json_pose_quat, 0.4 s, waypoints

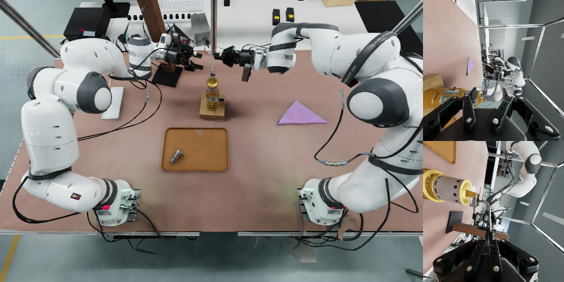R 612 -3 327, 17 99 -2, -22 6 97, 5. L 601 73 299, -30 -95 0, 0 1 100, 68. Camera -53 17 935, 35 1 -94, -1 -100 -1
{"right": {"position": [0.612, -0.003, 0.327], "rotation": [0.137, -0.023, 0.714, 0.687], "gripper": 0.005}, "left": {"position": [0.601, 0.073, 0.299], "rotation": [0.701, 0.698, -0.108, -0.104], "gripper": 0.068}}

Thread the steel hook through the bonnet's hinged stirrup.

{"right": {"position": [0.592, -0.003, 0.351], "rotation": [0.257, -0.139, 0.692, 0.660], "gripper": 0.000}, "left": {"rotation": [0.701, 0.698, -0.108, -0.105]}}
